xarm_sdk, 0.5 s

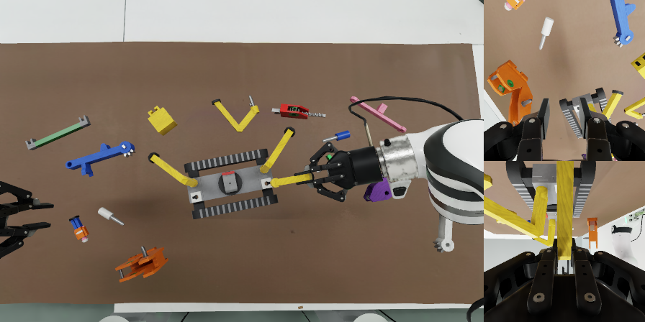R 488 -140 175, -16 86 -49, -98 -19 0, 17. L 415 380 263, 2 -33 -94, 99 -15 8, 34. Camera 462 0 748, 11 0 -99, 0 -100 0
right.set_servo_cartesian([487.9, -139.9, 175.1, 180.0, 60.7, -79.3])
right.set_gripper_position(167)
left.set_servo_cartesian([414.6, 379.8, 263.3, 175.3, 18.6, 79.9])
left.set_gripper_position(334)

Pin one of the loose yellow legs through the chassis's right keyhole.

right.set_servo_cartesian([483.7, -131.4, 150.7, 179.6, 59.8, -80.4])
right.set_gripper_position(0)
left.set_servo_cartesian([416.9, 382.5, 261.8, 175.8, 18.4, 80.4])
left.set_gripper_position(335)
